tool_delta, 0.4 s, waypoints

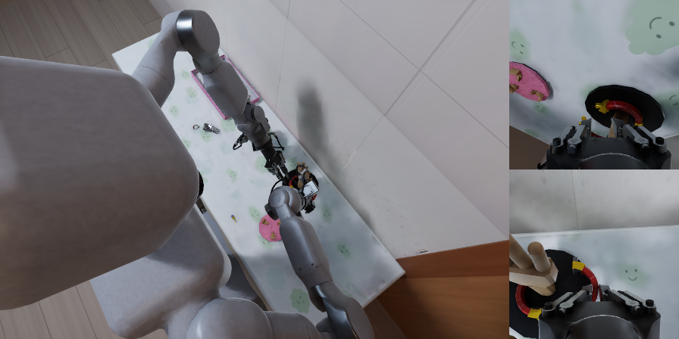R 223 1056 300, 45 86 26, 51 -1 -86, 9. L 124 1038 382, 51 69 -52, 45 31 84, 29. Camera 1105, 0 93 38, 100 0 0

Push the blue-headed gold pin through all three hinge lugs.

R499492508499499503491 L500500500500500500501
